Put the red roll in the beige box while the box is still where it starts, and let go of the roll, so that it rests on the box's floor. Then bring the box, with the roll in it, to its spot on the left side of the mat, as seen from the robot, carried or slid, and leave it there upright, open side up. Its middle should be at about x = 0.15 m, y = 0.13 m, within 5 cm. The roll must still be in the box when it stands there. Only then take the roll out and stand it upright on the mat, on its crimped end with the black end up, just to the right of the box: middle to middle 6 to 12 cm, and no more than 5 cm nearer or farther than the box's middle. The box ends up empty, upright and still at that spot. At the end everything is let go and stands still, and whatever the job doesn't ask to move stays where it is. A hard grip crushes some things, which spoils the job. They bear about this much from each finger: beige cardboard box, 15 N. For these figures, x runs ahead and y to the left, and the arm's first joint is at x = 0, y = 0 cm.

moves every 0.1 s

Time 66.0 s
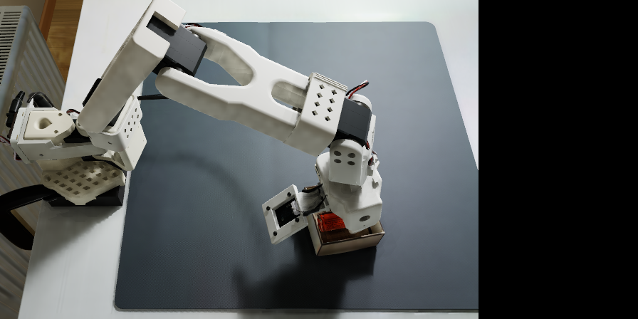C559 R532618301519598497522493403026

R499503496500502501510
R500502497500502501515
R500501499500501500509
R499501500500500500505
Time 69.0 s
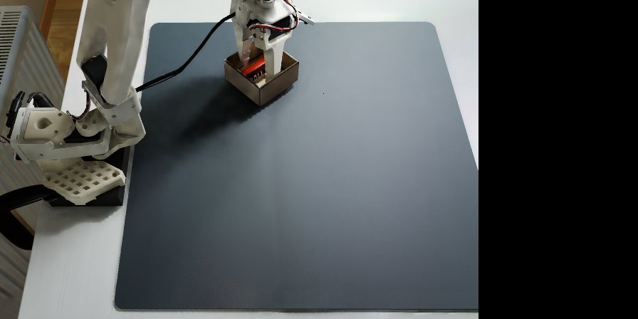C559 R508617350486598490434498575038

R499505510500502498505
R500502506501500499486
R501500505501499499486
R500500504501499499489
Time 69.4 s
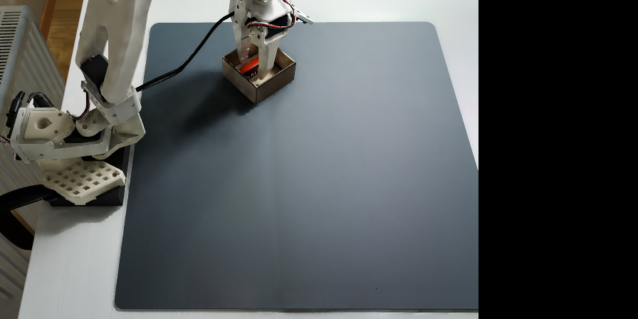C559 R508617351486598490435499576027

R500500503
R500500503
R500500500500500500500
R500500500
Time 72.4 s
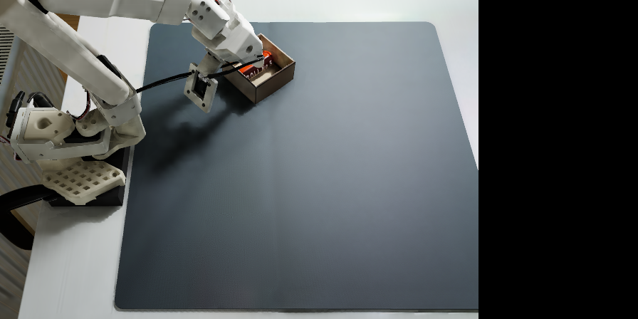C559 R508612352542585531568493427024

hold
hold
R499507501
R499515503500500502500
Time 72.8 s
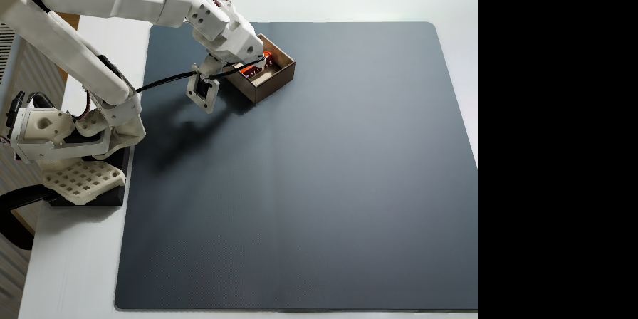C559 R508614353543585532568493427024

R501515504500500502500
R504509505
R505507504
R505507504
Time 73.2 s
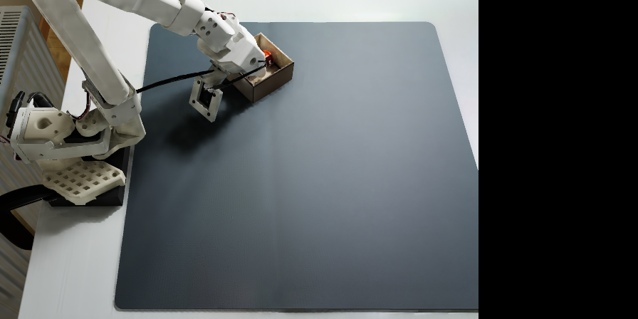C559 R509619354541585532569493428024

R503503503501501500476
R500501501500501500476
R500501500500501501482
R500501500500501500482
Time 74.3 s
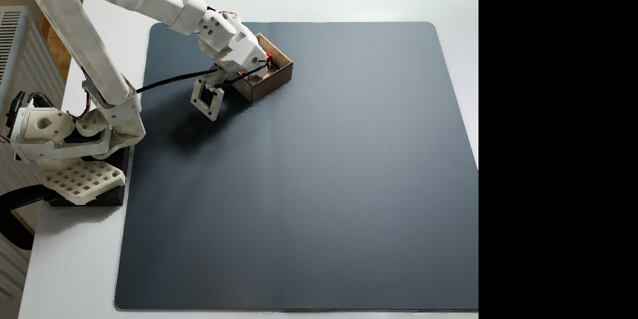C559 R509618354540586531569494428019

R503474497505510502490
R506473495510519503490
R506483490517532505490
R506492487524542507490
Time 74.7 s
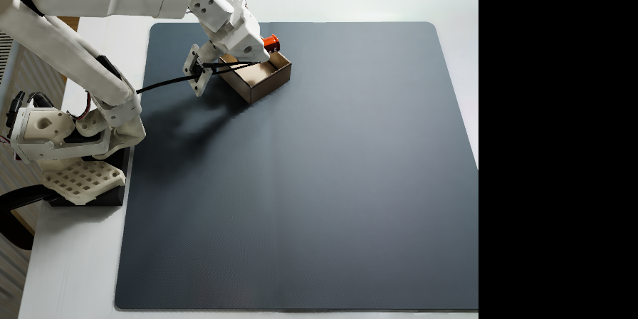C559 R510609353545583532546509412019

R504498485526544509490
R505497486527543509490
R505497486528542509490
R505497486529542509490
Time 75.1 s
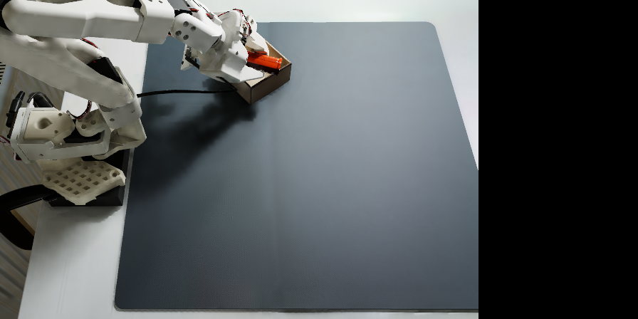C559 R512608347554578532481548414019

R505498486530541508490
R505499486531540508490
R505500487532539508490
R505501487534538508490
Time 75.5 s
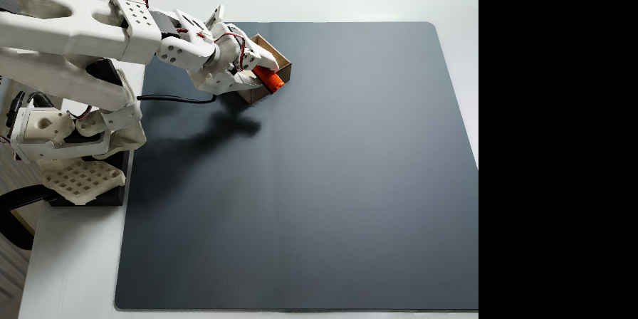C559 R514608342564570531433571480019

R504503487534538509490
R503504487535537509490
R504503487536536508490
R503503487536535508490
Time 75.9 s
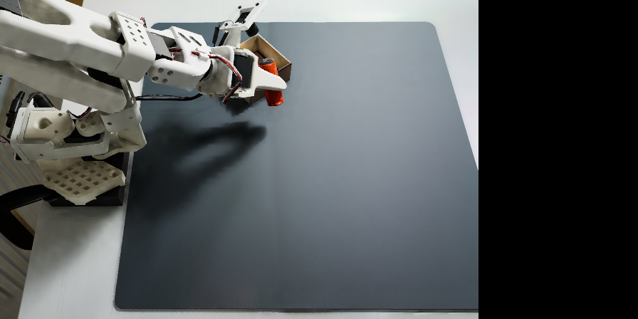C559 R515609338572562530432557546019

R503503487537534508490
R503504488538534507490
R503508490532527505490
R502512491525521504490
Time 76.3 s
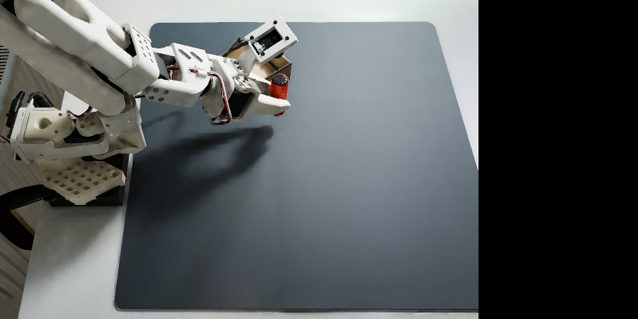C559 R517611333580554526464508593019

R501510494513512502490
R502507497504504500490
R503503499
R503499499
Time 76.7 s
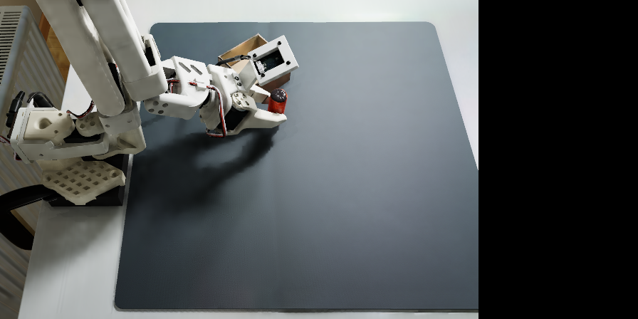C559 R517615332580554525470500595019

R502497499
R502498499
R502499498
R502498498
R501498499
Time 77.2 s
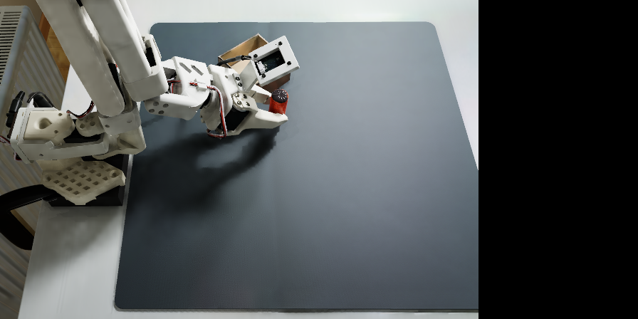C559 R517615332580554525471500596019

R501499500
hold
hold
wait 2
R500503500
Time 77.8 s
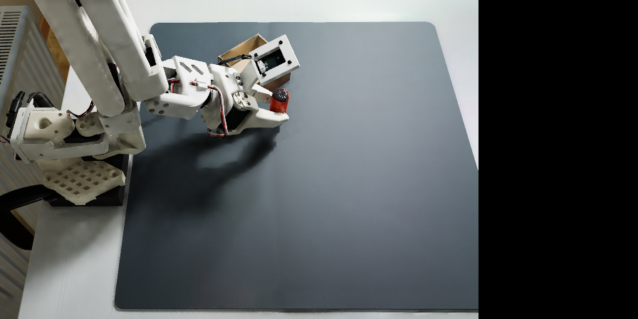C559 R517614332581553525471500596019

R500506499499500500490
R500506499
R500505500
R500505500
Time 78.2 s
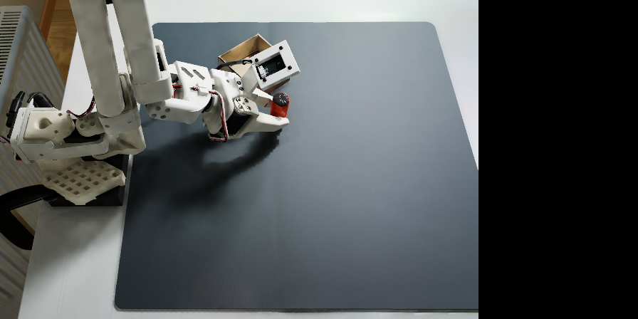C559 R517616332581553525471500596019

R500504500
R500504500
R499506500
R498505499
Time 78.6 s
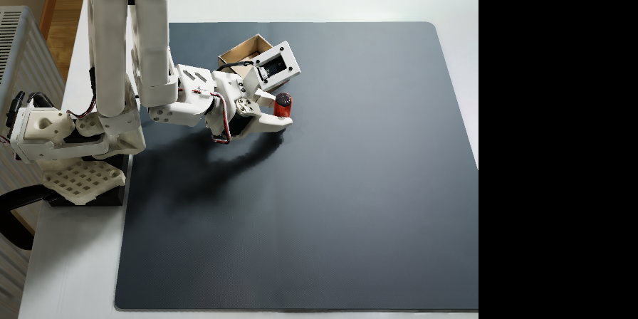C559 R518616332583550525471500596019

R500500500500500500490
hold
R499502499
R498502499
R498502500499500501520
R498502500499500501520
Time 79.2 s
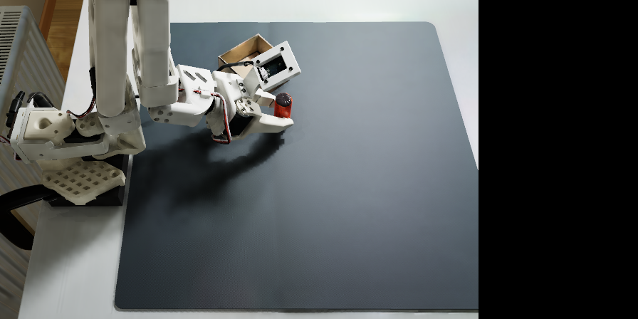C559 R518616332583550525471500596020

R499502499499500501517
hold
hold
hold
hold
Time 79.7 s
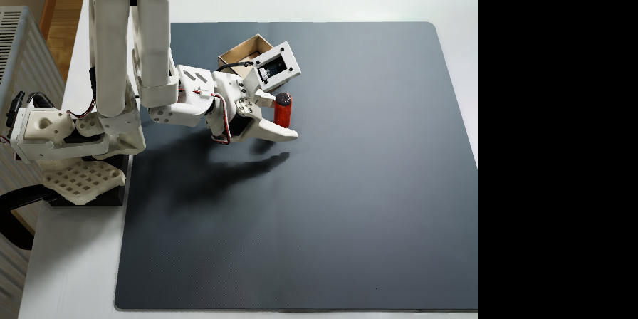C559 R518617332583550525471500596037

R496498503500498502500
R492496506500496504500
R491492504499497504500
R491490501499498504500
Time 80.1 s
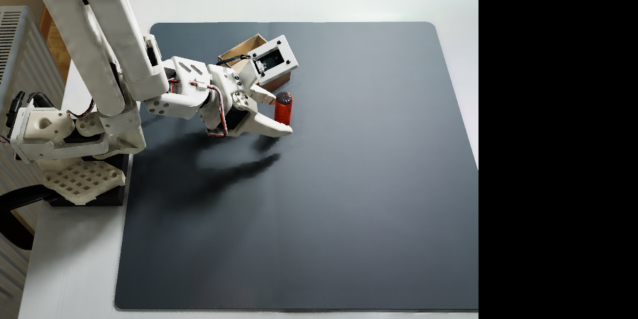C559 R516614333579555526469500595037

R493489499499499504500
R493490499498499505500
R494487500498499506500
R495483501498499506500
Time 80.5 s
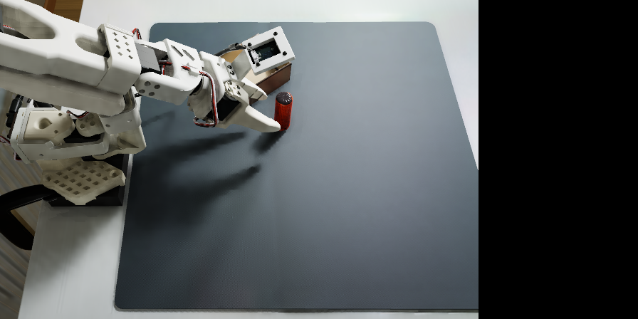C559 R513611331573565524469500595037

R496481500498499506500
R496481500498499506500
R497484500498499505500
R498487501499499504500
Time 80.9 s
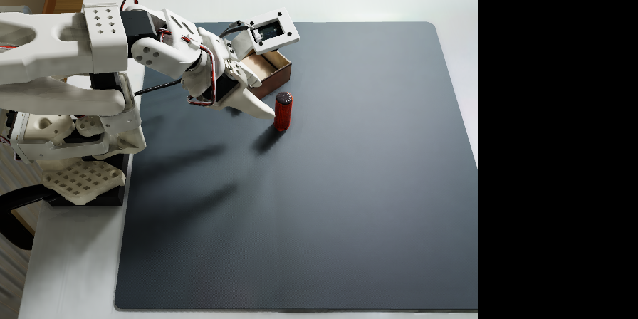C559 R511605331565573521469499595037

R499493501
R501496501
R500498502
R500498502
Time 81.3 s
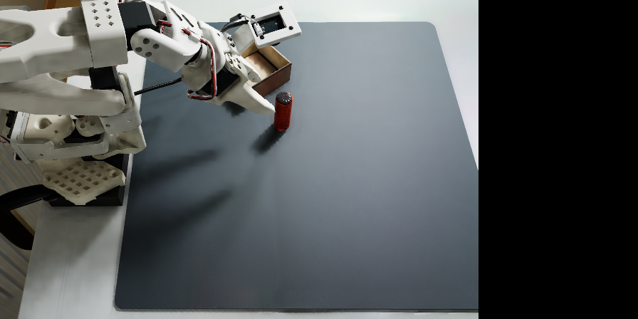C559 R511604331565573521469499595037

R500499501
hold
hold
hold
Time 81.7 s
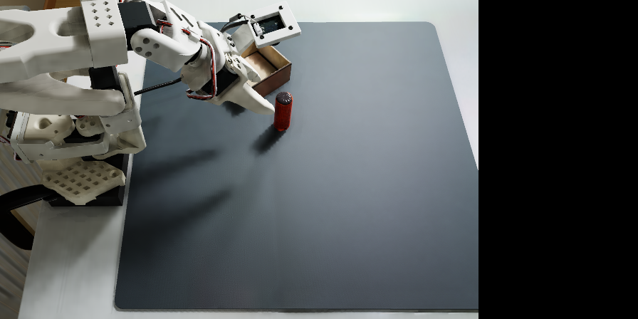C559 R511604331565573521469499595037

hold
hold
hold
hold
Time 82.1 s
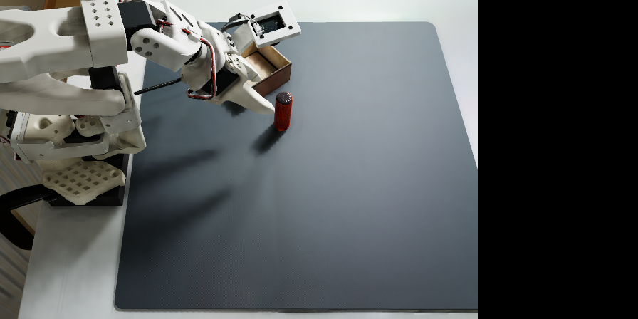C559 R511604331565573522469499595037

hold
hold
hold
hold
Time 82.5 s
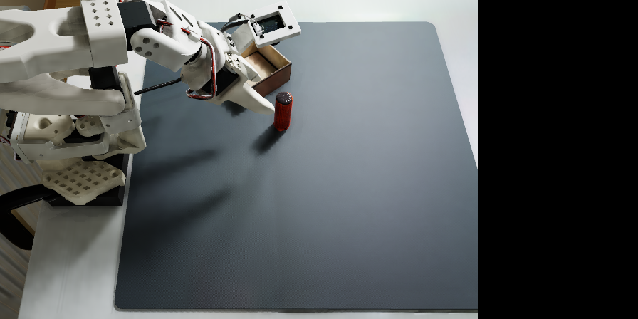C559 R511604331565573522469499595037

done
